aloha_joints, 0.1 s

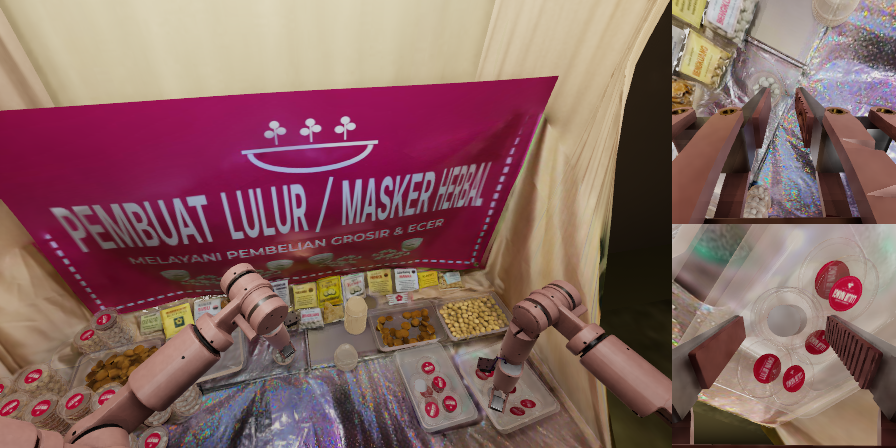R joints -77 71 75 -89 21 94 -35, 401 -384 32, 4 -15 -99, 88 -46 11, 68. L joints -107 -123 120 -83 18 95 7, 459 121 130, 22 -10 -97, -80 -59 -12, 22. Torso joints 216. Base. Camera 57 1 833, 77 0 -63, 1 -100 0
[-1.876, -2.142, 2.096, -1.450, 0.317, 1.663, 0.127, 0.27, -1.346, 1.231, 1.316, -1.548, 0.370, 1.642, -0.606, 0.84, 0.216, 0.000, 0.000, 0.000]

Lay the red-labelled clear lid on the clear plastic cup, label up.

[-1.876, -2.142, 2.096, -1.450, 0.317, 1.663, 0.127, 0.29, -1.347, 1.232, 1.315, -1.542, 0.368, 1.637, -0.607, 0.84, 0.216, 0.000, 0.000, 0.001]
